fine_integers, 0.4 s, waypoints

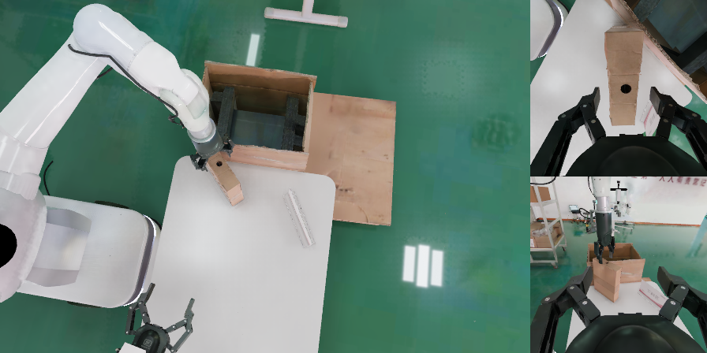R 374 -37 475, 16 98 -12, 99 -15 8, 95. L 371 336 263, 6 -4 -100, 71 70 1, 76. Camera 570 30 1416, -4 24 -97, 98 18 0
37386,-3739,47525,-13907,-12760,-13112,9480,37134,33553,26338,11869,28330,-286,7606

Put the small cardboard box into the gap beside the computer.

37386,-3739,47525,-13907,-12760,-13112,9480,37170,33356,22138,11984,28466,-268,6202
